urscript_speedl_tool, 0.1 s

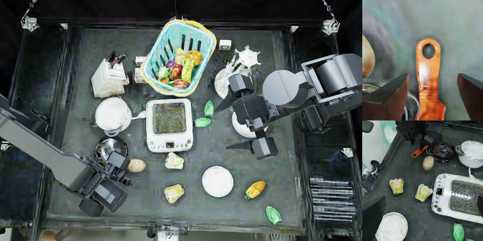R 98 572 157, -72 67 -19, -26 -1 96, 86. L -215 832 42, 11 99 -5, -46 0 -89, 45. Camera 878, -1 96 29, 100 1 0

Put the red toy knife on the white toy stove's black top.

speedl(in_tool([0.000, 0.000, 0.000, 0.00, 0.00, 0.00]), a=5) # right
rq_move(0) # right
speedl(in_tool([-0.003, -0.003, 0.013, 0.00, 0.00, 0.00]), a=5) # left
rq_move(120) # left
